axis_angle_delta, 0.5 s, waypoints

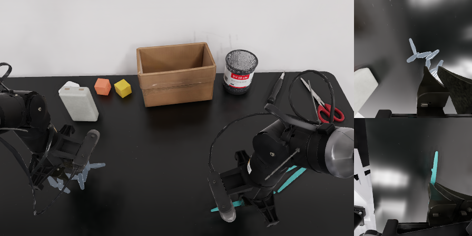R 226 -111 46, -1 3 -100, 97 25 0, 6. L 299 282 39, -1 0 -100, -97 23 1, 26. Camera 22 29 593, 61 0 -79, -1 -100 -1

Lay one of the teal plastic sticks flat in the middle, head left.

right position: -4.4 7.2 -1.6; rotation: 0.16 0.05 -0.99 10.5; gripper: 0.0
left position: 0.2 0.0 -2.8; rotation: -0.05 -1.00 0.02 1.1; gripper: 2.4
